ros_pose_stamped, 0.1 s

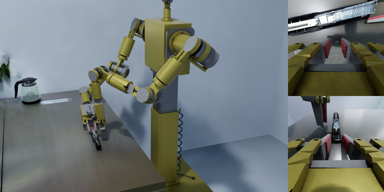R 477 34 17, 6 91 -40, 100 -6 0, 28. L 431 130 34, -12 0 -99, -25 -97 3, 26. Base. Camera 814 1782 872, -33 -88 -34, -94 35 0
right_pose: {position: {x: 0.4767, y: 0.0336, z: 0.0170}, orientation: {x: -0.610, y: -0.573, z: -0.398, w: 0.374}}
right_gripper: {position: 0.0284}
left_pose: {position: {x: 0.4307, y: 0.1301, z: 0.0337}, orientation: {x: 0.990, y: -0.125, z: -0.059, w: 0.007}}
left_gripper: {position: 0.0255}
base: {forward: 0.0000, left: 0.0000, turn_left: 0.000}

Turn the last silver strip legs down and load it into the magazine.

right_pose: {position: {x: 0.4767, y: 0.0335, z: 0.0170}, orientation: {x: -0.610, y: -0.574, z: -0.397, w: 0.375}}
right_gripper: {position: 0.0166}
left_pose: {position: {x: 0.4313, y: 0.1247, z: 0.0362}, orientation: {x: 0.995, y: -0.081, z: -0.063, w: 0.007}}
left_gripper: {position: 0.0264}
